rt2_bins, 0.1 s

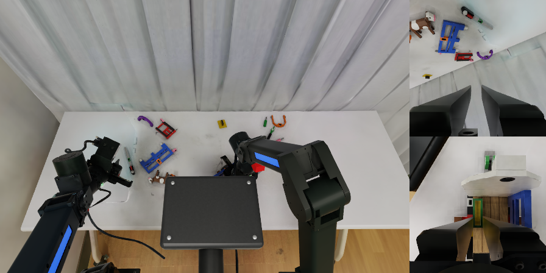R 303 -73 54, -15 25 -96, 83 55 2, 14. L 324 288 210, 75 -9 -65, 33 91 26, 14. Camera 21 13 852, 52 1 -85, 2 -100 0

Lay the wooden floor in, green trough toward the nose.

0 128 128 128 128 128 128 255 128 128 128 128 128 128 214
